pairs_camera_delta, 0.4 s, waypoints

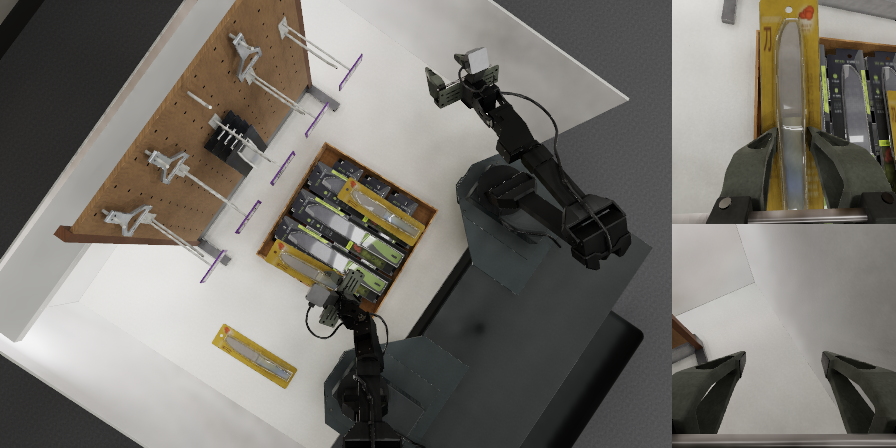R 247 -361 1184, -41 -69 60, 89 -44 12, 69. L -27 141 1283, -43 -37 82, 50 -86 -12, 28. Camera 1436, 0 -5 -100

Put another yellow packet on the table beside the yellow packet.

R: position x=+0 y=+0 z=+0 rotation rx=+0.0 ry=+0.0 rz=+0.0 | L: position x=-72 y=+60 z=+10 rotation rx=+2.3 ry=-2.7 rz=+0.9 grip=-28
